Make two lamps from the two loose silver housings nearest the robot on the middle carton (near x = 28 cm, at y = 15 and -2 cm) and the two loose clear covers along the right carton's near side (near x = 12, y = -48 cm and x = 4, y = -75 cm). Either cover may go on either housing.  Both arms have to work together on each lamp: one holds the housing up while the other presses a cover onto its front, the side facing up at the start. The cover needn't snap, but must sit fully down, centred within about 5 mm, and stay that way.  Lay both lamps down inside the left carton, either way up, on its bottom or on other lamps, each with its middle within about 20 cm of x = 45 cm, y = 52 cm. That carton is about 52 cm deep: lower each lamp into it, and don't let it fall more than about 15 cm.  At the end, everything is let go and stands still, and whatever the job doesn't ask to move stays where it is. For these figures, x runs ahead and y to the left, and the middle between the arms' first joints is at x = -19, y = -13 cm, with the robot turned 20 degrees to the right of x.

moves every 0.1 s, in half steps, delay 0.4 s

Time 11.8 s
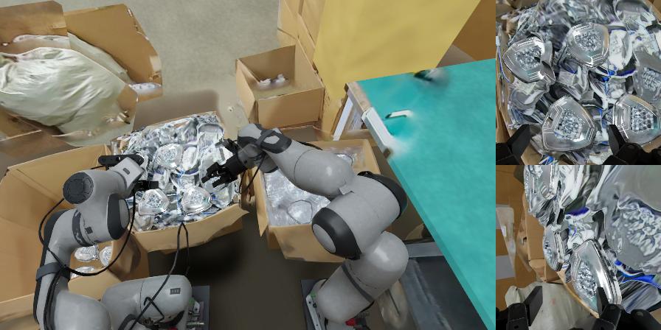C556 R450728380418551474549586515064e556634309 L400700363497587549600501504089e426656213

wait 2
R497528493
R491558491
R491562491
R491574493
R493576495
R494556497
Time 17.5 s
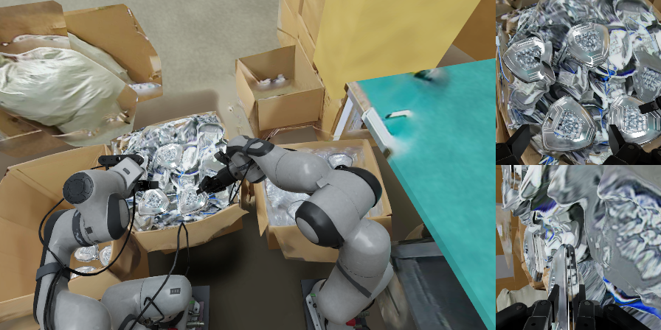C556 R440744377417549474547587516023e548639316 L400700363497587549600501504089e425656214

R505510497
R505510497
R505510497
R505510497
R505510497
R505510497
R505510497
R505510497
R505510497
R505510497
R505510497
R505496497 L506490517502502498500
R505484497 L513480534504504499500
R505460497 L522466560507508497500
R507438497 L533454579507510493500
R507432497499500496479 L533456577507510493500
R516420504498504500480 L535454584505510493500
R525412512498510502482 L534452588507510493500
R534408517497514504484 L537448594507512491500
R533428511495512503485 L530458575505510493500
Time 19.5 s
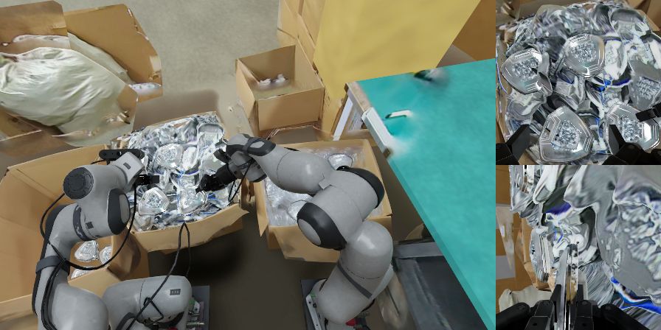C556 R440737378416549475546587517017e550637314 L403695371500585553600500501089e422651219

R538434518495518505485 L530458575505510493500
R541438524495522509490 L529456579507512493500
R546438533496528514490 L532450587509514491500
R539448526496522512490 L526460570507512493500
R541446526498522514490 L528460575509512493500
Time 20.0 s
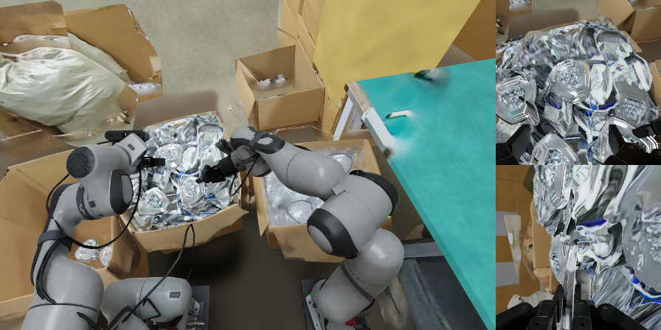C556 R443726381414547480545588515015e554634309 L408688383504583555600497497089e418643227

R540444528500524514490 L531458579511514492500
R546438535502528516490 L538452586514516490500
R537448525502520514490 L531462569509514491500
R539444526502520514490 L532462573511516492500
R542442530502522516490 L537460578516518490500
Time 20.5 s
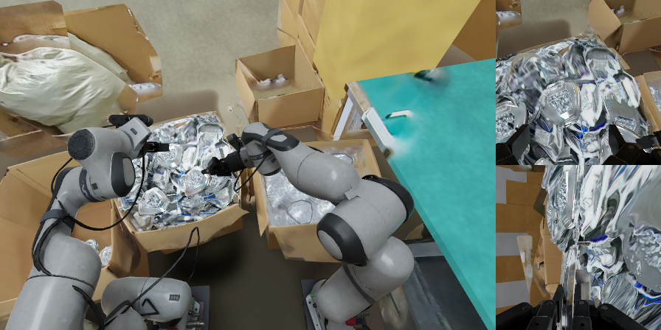C556 R449719388409541493540591507015e558632304 L412682394510580559599494491089e415638237

R545438537501526518490 L544456587518522488500
R537448525502520514490 L535466568514516490500
R542442530502524516490 L538470570516520488500
R547434537501528518490 L544468573522524487500
R545436537503526519490 L543470567522524487500
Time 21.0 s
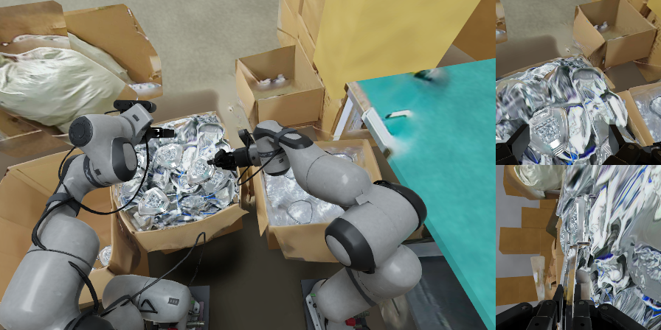C556 R456711396406532508532595502015e562630300 L419675408522574564597489480089e410634247

R553430542503528519490 L546476561524526485500
R556426544503532521490 L546480557524528485500
R549432539503528519490 L542482546522524485500
R551428540503530521490 L541488540524526485500
R554426544503530521490 L542490534527526484500
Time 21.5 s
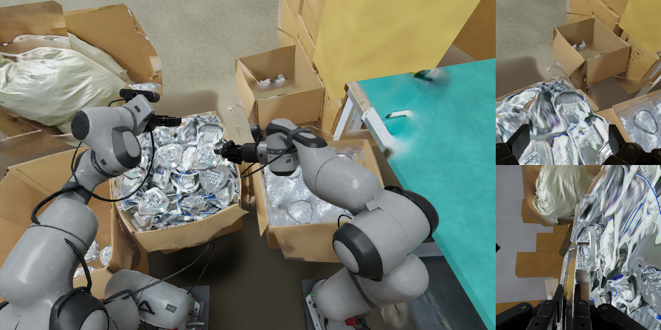C556 R463703405406523525523597498015e565629296 L427671418536563568593484465089e403632256

R549432539503528519490 L536492527524524485500
R553428542503530521490 L538498518524526485500
R554426546503532523490 L539498510527528484500
R549432539503528521490 L536494505527526484500
R552428544505528521490 L537498497527526482500
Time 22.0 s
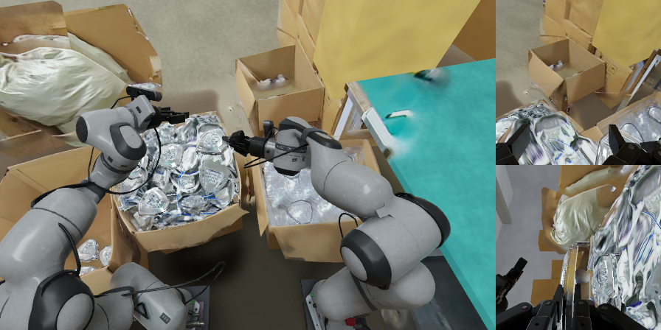C556 R470695413410514541513599495015e568629293 L433671424551551569585482451089e395633263

R556424548505530521490 L537500493529528480500
R550430544505528519490 L534500489527526482500
R548430543504526517490 L538508485529530478500
R544430545504526517490 L543512482532532474500
R531440535504518515490 L549516481535536471500
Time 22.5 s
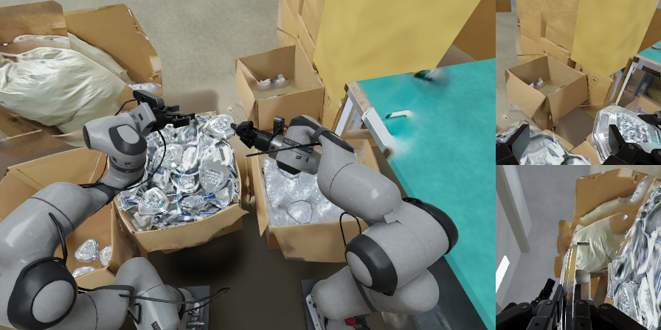C556 R478686422418504558501600495015e570628290 L439674427565538566575484436089e384637270

R519452523505512511490 L551518479535538471500
R510466514503506507490 L543508480528530474500
R507470509503504505490 L537500481526528473500
R505472507 L533494482524526475500
R505472507 L528494486521524477500
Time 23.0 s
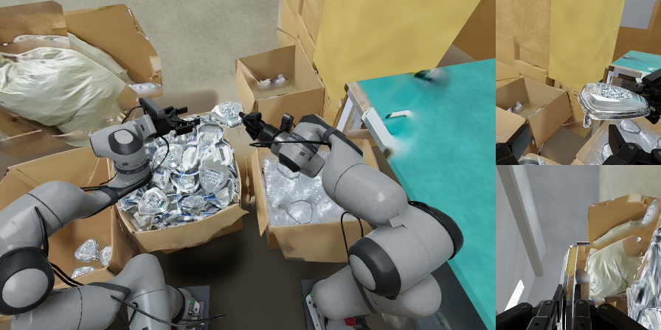C556 R485679428427497569493600496015e571628288 L446680426580520557559491420089e368647278

R505474505 L526494490519522480500
R504482503 L519492495516516484500
R502490502 L516490498516514486500
L514492498516516486500
L516494498516516486500
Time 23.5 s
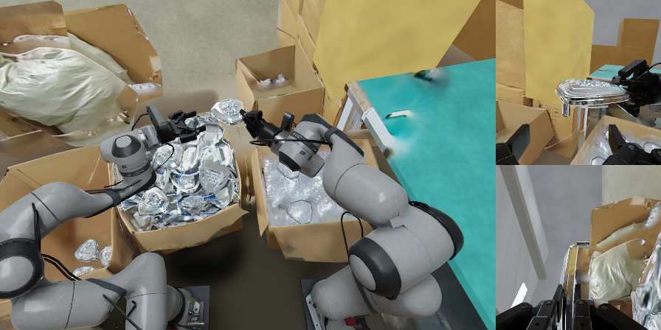C556 R486677429428496569491600497015e571628288 L451682423588507548548494413089e357658284

R496504497 L512496500514514488500
R496504497 L508494503512510490500
R496504497 L504490503509508491500
L502488502507506493500
L500488502507506495500
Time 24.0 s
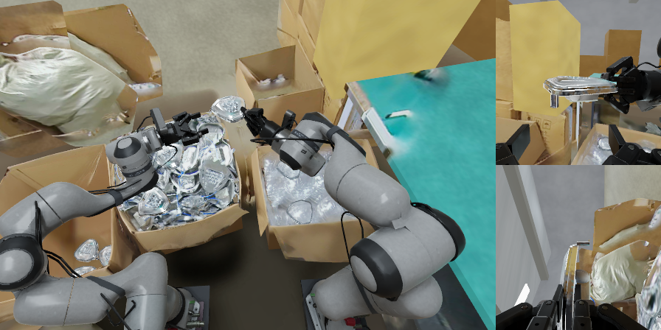C556 R486675429429495570491600498015e571628288 L454683422591500542542497409089e354664287

L500490502505504497500
L499492504505504497500
L501494504
hold
hold
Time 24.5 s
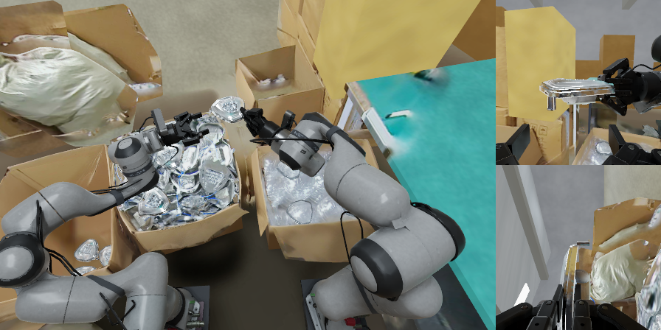C556 R486675429428495570491600498015e571628288 L454683422592497539539499408089e352667289

hold
hold
hold
hold
hold
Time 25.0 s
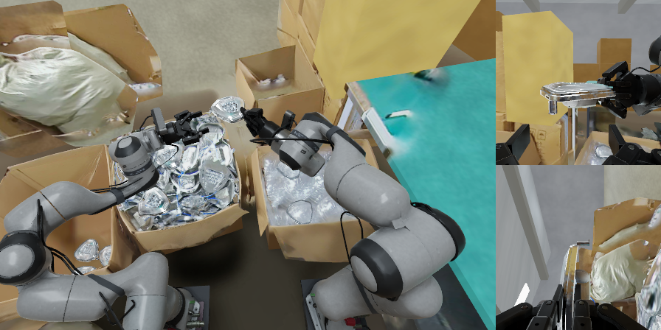C556 R486675429428495570491600498015e571628288 L455682423592494538538500408089e351669291

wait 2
L510500497500496498500
L522500499501494496500
L544498502501492492500
L561496509502488486500
L576492517505488480500
L578490521505492479500
L558490518503494480500
L543490522503494480500
L531490527503494482500
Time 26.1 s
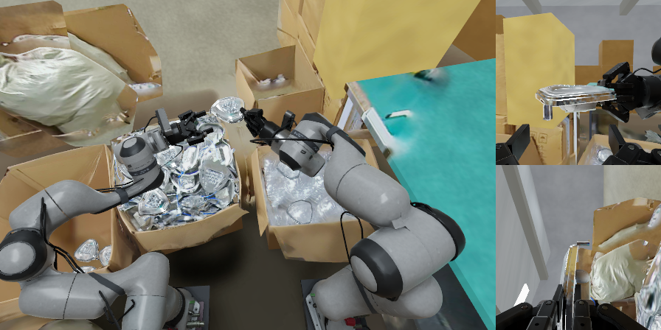C556 R486676429428495570491600498015e571628288 L463682424591490541541501409089e350674297

L526494528503494482500
L526496528500494484500
L521498523500494488500
L517498521499496490500
L514500518499496492500
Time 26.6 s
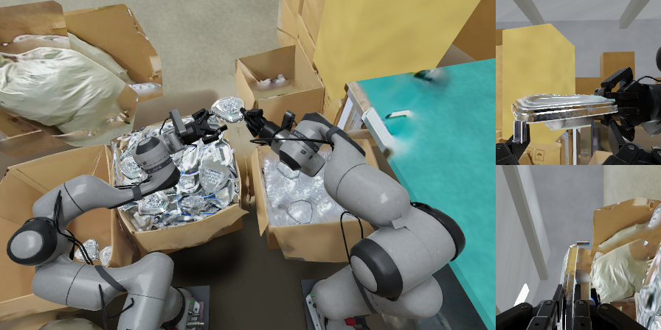C556 R486676429428495570491600498015e571628288 L473681427590481540541501409089e349684307

L514500518497494493500
L514500516497494493500
L518500517497496493500
L514498514499496494500e509512520
L511498510499496496500e508504515
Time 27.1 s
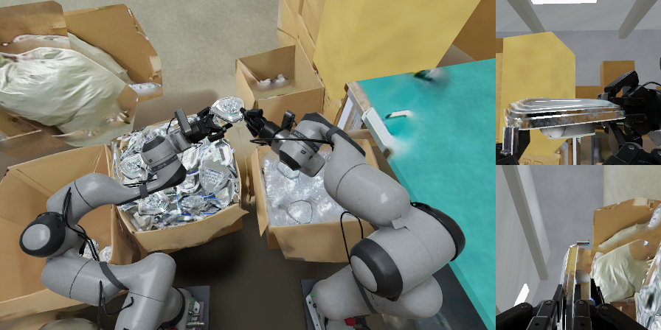C556 R486676429428495570491600498015e571628288 L476681429589477540541501409089e350691313

L507500507
L506500503
L506500503
L506500501
L506500501
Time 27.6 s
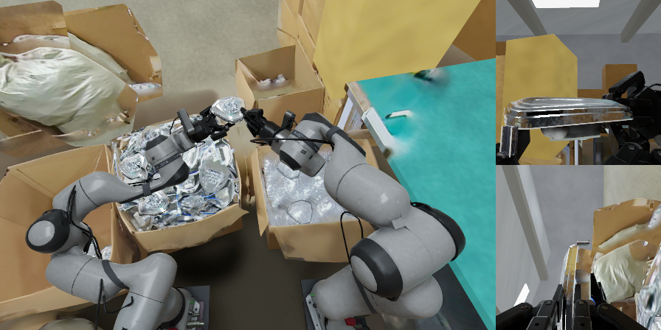C556 R486676429429495570491600498015e571628288 L478680431588475541542500409089e351693316

L504500501
L504500501
L504500499498500500460
L502500500498500500460
L498500502500498500460
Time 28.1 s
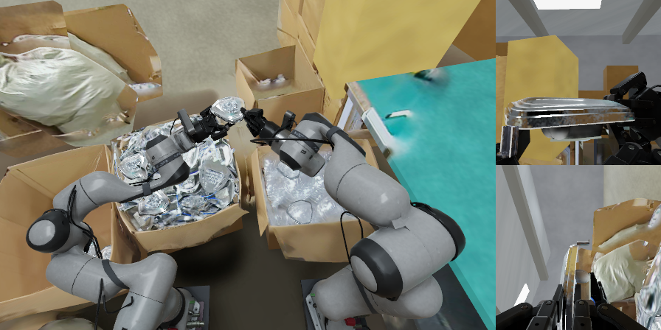C556 R486676429429495570491600498015e571628288 L478680431587474542543499410089e351693316

L494498501500498500460
R504502503 L494494499500500500460
R504502503 L494496499500500500460
R504502503 L494496499500500500460
R504502503 L494496499
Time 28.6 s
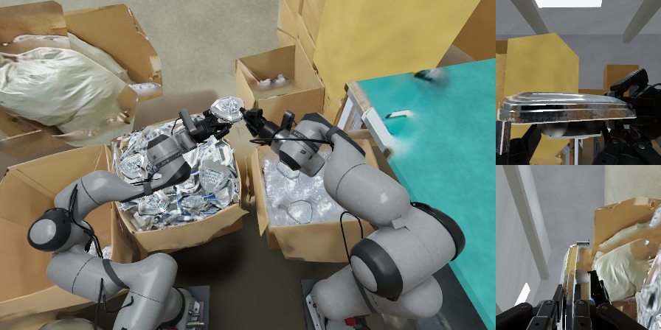C556 R486675429428495569491600498015e571628288 L479681431587475542543499410068e352693317

R504502503 L494496499
R504502503 L494496499
R504504503 L496496499
R504504503 L496498499
R504504503 L496498499
R504506503 L496498499
R504506503 L496498499
R504506503
R504506501
R506506501
R506506501
R520506487498500498540
R536506473498500498540
R557510452498500498540
R571506429500498500540 L507502497
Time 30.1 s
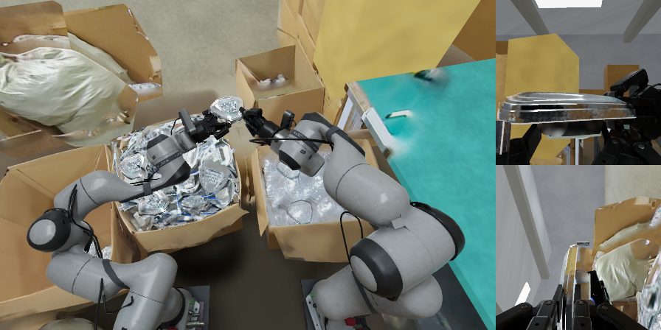C556 R485675429428494569491600498015e572628287 L479681431587475542543499410068e351693316

R562496422500496502540 L515508494
R557504415502486500540 L519510495
R551516414500478498536 L517510496
R548528420500472498526 L512510498e505486505
R543544427499466496517 L508510501e506484503
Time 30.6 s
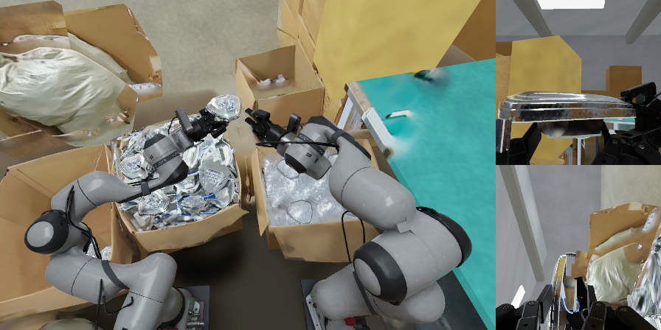C556 R495680425429498571495600497057e575628283 L476679431587474543544498410068e351692315

R536556434499462494508 L501508504
R524550445497464493500 L497504506
R519556450497464493500 L495498505
R516562456495462491500 L495496505
R514558462495464491500 L495498505
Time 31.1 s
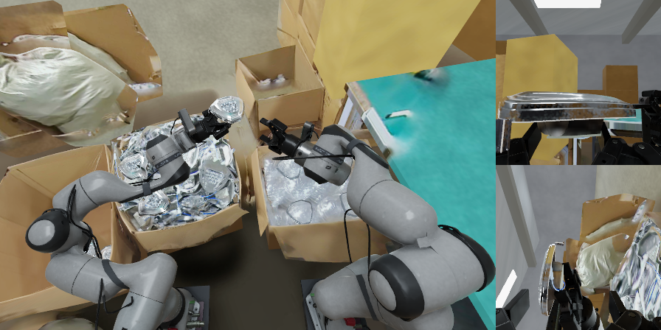C556 R505690415419504558503600498088e579628278 L479681430588475541542498409068e351691316

R517564466495464489500 L497498504
R519566466495462489500
R516556472495464489500
R518558476497464490500
R520564477498462488500
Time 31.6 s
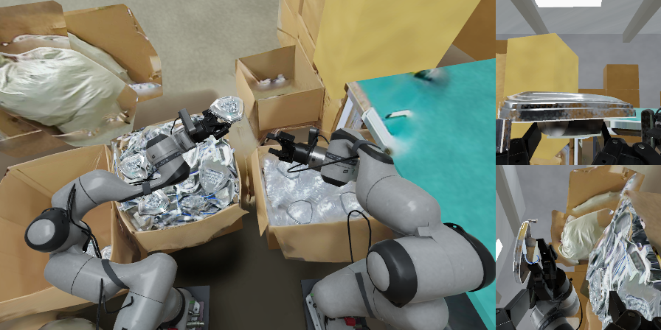C556 R511703407409513540513599498088e579628284 L478680431587475542543499410068e352690316

R515556480500464488500
R519562480500462486500
R521566479500460486500
R519558480502464488500
R523564479502462488500
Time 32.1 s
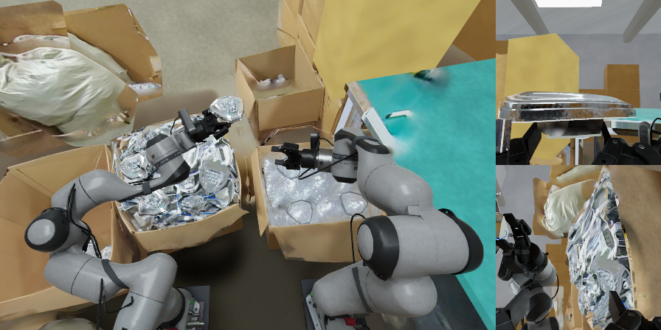C556 R516717402405522521523597499088e577629294 L478680431587475542543499410068e352690316

R525568477502458486500
R521558481502462488500 Le500492498
R525560481504460486500 Le500492498
R525566479504456486500
R521550483504462488500
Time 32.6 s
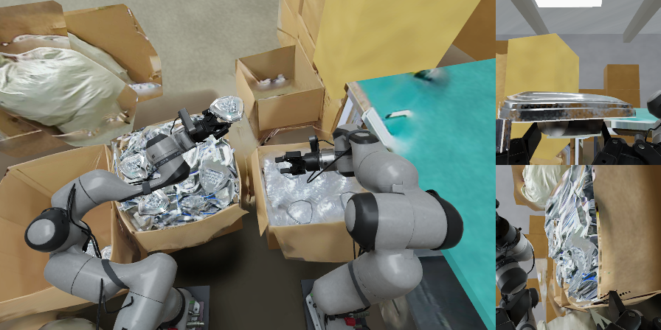C556 R522731397405532501532595504088e574632307 L478680431587475542543499410068e352690316

R525554483506460489500 L500502486500504500490
R529560482508454487500 L500502470500510500490
R533564480510448485500 L502502446500520498490
R533566482510446485500 L501504421498528500490
R530562486512446486500 L502508401498536502490
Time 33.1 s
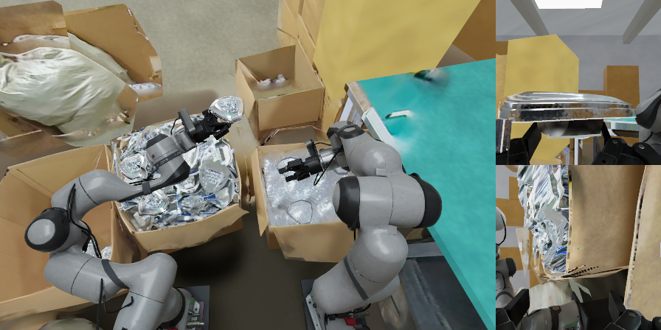C556 R526743393410541483539591512088e571636318 L479680431587474541543498409068e352689315

R526558488514446486500 L504512389497540504490
R513538494511458492500 L505514410495534505490
R511530495513458492500 L507516408495534505490
R511528495515456492500 L510516404495536503490
R509518495513462494500 L512514419495530503490
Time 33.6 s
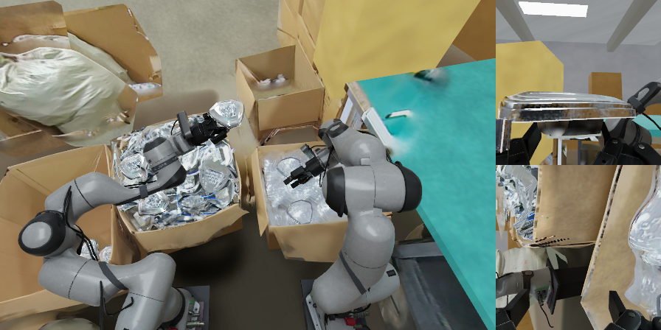C556 R535757389424552462544585530088e568642328 L479678420591469527528500404068e350686310

R508520499515460494500 L508514412495532503490
R510524499517456492500 L507512406495536503490
R506518503515464494500 L505512420497530504490
R505522505519462493500 L504512414497532504490e490508482
R509526505521458493500 L505512406497536504490
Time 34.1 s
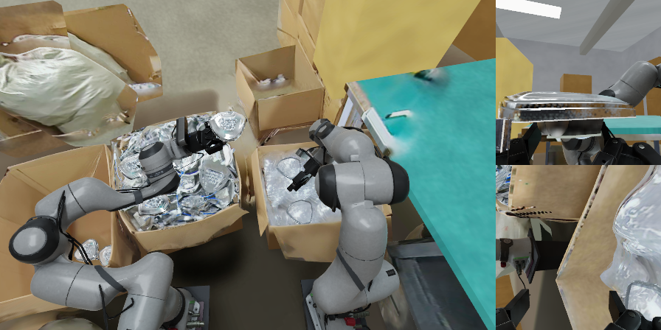C556 R539765387438560450539580546088e565646334 L480679404594468508508500400068e349682304

R507520505519464493500 L505512420495530503490
R507522507519462493500 L504510414495532503490
R509526507521458493500 L503510408495536503490
R505520507519464495500 L503510420497530504490
R505522507519462493500 L504510416497532504490
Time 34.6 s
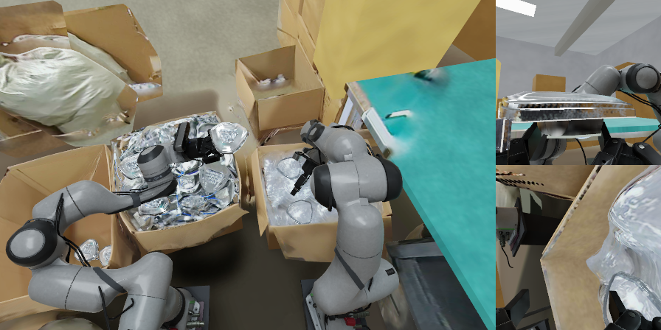C556 R543770386452567443531573560088e562647335 L480679391594467489489500401068e348681302

R509526505521458493500 L503510408498534502490
R505520505519464495500 L503510420497530504490e490524499
R506522503521462495500 L504512416497532504490
R508524499521460493500 L503508408498536502490
R506518499519466495500 L503506424498530502490
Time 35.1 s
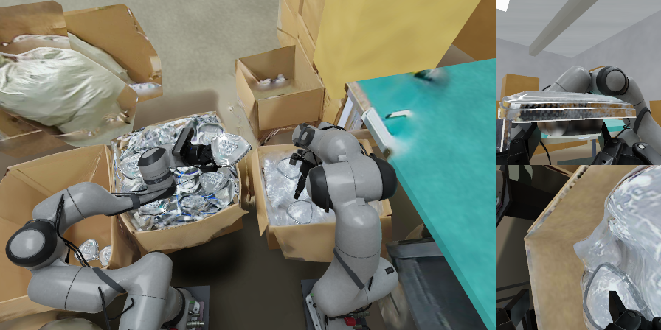C556 R547775386466574442521566572088e560648335 L481679378590465474472501404068e348682302

R507520497521462495500 L504504428498528500490
R509522495523458495500 L504504432498528500490
R503512496519466497500 L503504448498522500490
R503512492519462495500 L503504466498514502490
R503510494521460495500 L503502482496508501490
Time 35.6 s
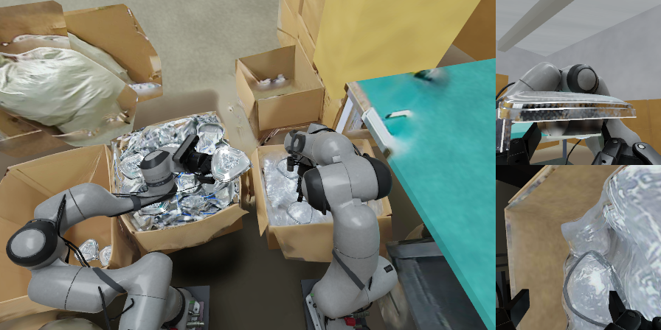C556 R551782386483581444507557582088e556648335 L481680363584466457455501411068e348682302

R501504494519466497500 L500502486496506501490
R499502494518468499500 L500502488498506502490
R499500494518470501500 L500502488498506502490
R499498496518472501500 L499500490
R497496493516472500500 L501498494
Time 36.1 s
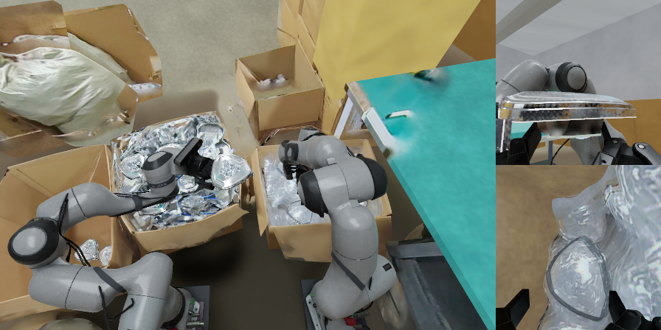C556 R555788386498586449493551586088e554648334 L482680360581466453450501413068e348683303

R491490495512480500500 L502498498
R491490495512480500500
R490492497514478500500 L504500503
R492494497514476500500 L505502505
R491490495512482502500 L505504505
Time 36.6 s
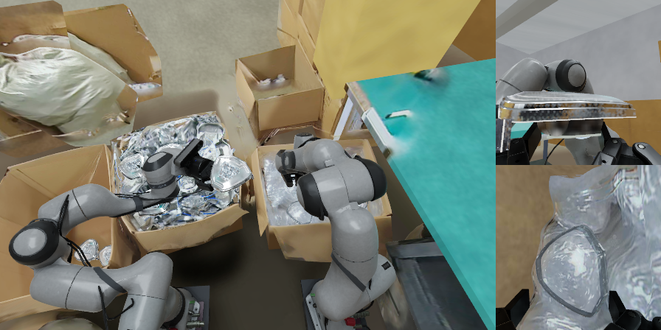C556 R557791386507589455481545587088e553646332 L481680358580465450447500415068e347685303

R486486496510488503500 L504504503
R484480498508492503500 L504502503
R484478500505494505500
R484478500505494505500
R484478500506494503500
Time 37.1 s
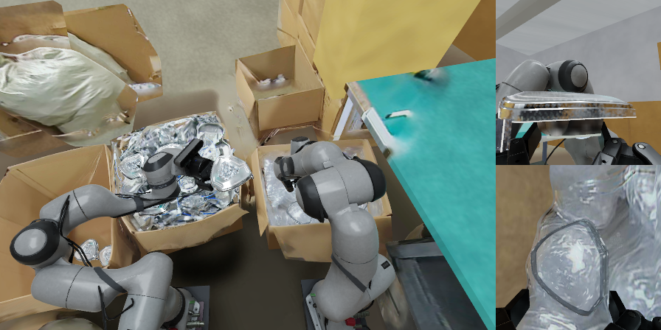C556 R559794385512591460475542587088e552646330 L481680358580465451447500415068e347687304

R486482498506496503500
R488486496
R494492497
hold
R504504501
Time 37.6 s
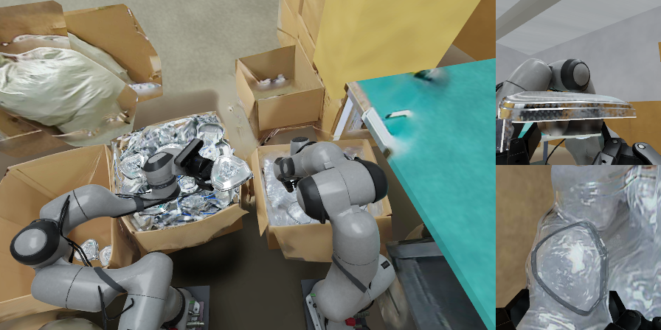C556 R557792386512592462472540587088e553645329 L482680358580465451448500415068e347686304

R506506503
R504506503
R503504505
R503504505
R503504505
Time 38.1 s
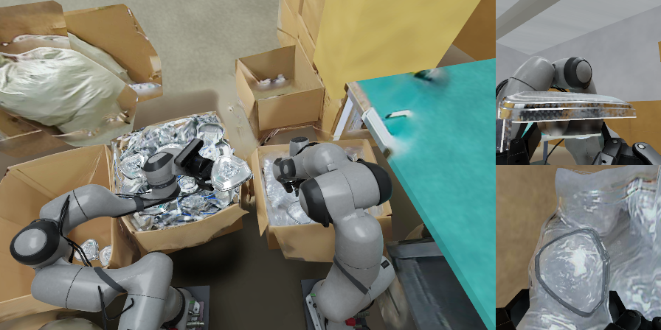C556 R556790385511592463471539587088e554643327 L482680358580465451447500415068e347686304

R503504505
R501504504
R501504504
R499504504
R499502506
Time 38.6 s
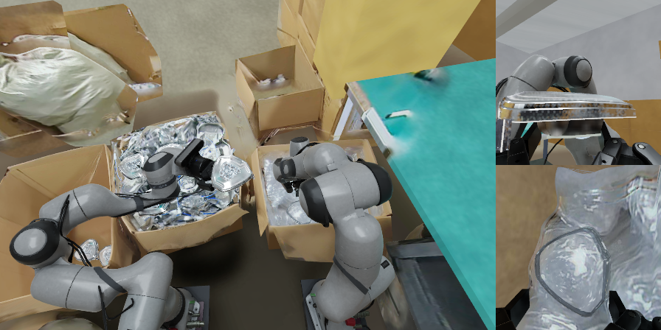C556 R557791385511592463471539588088e554643327 L482680358580466451447500415068e347686304

R499500506
hold
hold
hold
hold
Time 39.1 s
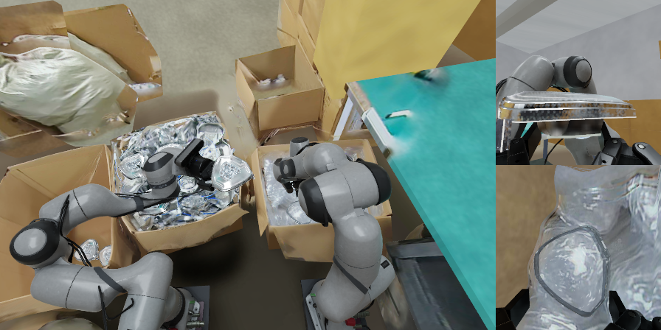C556 R557791385512592463471539588088e553643327 L482680358580466451447500415068e347686304

hold
R499512496
R499524496
R499538496
R496546497502500502500
R494544499
R490540499
R490530501
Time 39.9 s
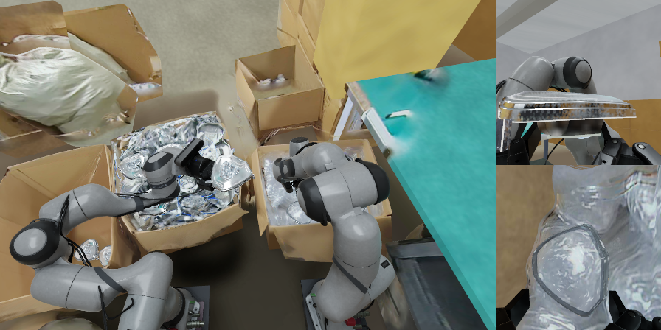C556 R557793385512592462472540587088e552644329 L482680358580466451448500415068e347686304

R488522500501502506500
R489512492499502506500
R490506484497502506500
R491504477495502505500
R493502467493502505500
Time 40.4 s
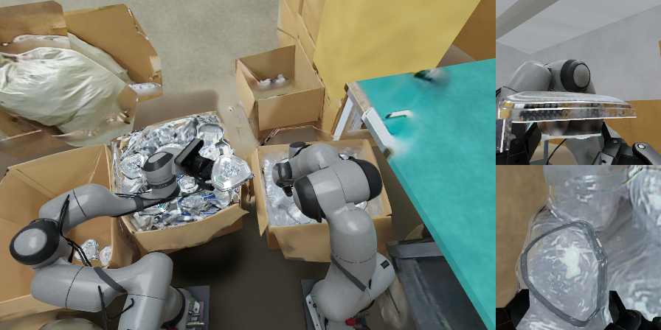C556 R558799385514592463472540587088e550647332 L482680358580466451448500415068e347686304

R493504467493502505500
R492508469493502505500
R492508475495502505500
R491510479497502506500
R493508479497502506500
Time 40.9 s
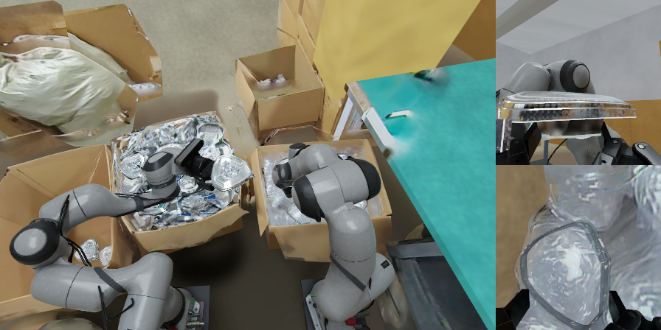C556 R559800383515591461472541587088e550648332 L482680358580466451448500415068e347686304

R493508475497502506500
R494508469497502506500
R497508461497502506500
R500506456497502506500
R501506450497502506500
R505504452497508506500
R500500500500500500500
hold
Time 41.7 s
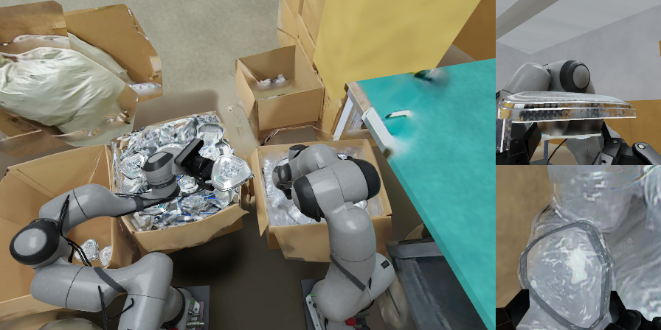C556 R559801381515591461472542586088e550648332 L482680358580466451448500415068e347686304

hold
hold
R500502488
R497502475497500504500
R497502465
